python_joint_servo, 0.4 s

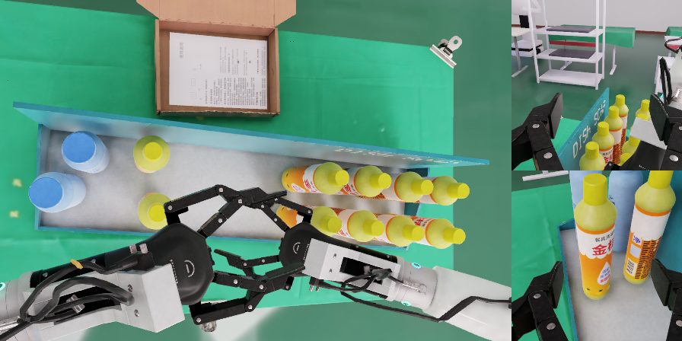R joints 69 -47 -76 78 -27 -30 -23, 397 48 229, 30 86 -41, 95 -32 2, 75. L joints -71 43 45 -53 26 81 17, 411 24 447, 22 -98 0, -98 -22 0, 75. Camera 464 180 889, 2 -26 -96, -3 -96 26
right.servo_j([1.209, -0.815, -1.319, 1.353, -0.468, -0.515, -0.400])
right.gripper.move(0.075)
left.servo_j([-1.245, 0.749, 0.789, -0.923, 0.457, 1.417, 0.301])
left.gripper.move(0.075)

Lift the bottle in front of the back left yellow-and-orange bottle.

right.servo_j([1.094, -0.886, -1.240, 1.327, -0.444, -0.479, -0.481])
left.gripper.move(0.076)
